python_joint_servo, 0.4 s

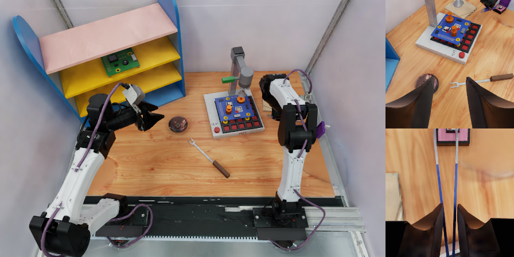R joints 3 126 105 -78 45 109, 405 -380 87, -8 -71 -70, -98 18 -6, 19. L joints -9 56 55 -13 46 9, 284 144 318, 57 -80 -18, -82 -58 1, 42. Camera -180 -12 966, 52 4 -85, 2 -100 -4
right.servo_j([0.046, 2.197, 1.833, -1.370, 0.779, 1.899])
right.gripper.move(0.019)
left.servo_j([-0.152, 0.974, 0.960, -0.219, 0.796, 0.164])
left.gripper.move(0.042)

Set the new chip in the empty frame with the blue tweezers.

right.servo_j([0.034, 2.192, 1.831, -1.377, 0.810, 1.902])
right.gripper.move(0.016)
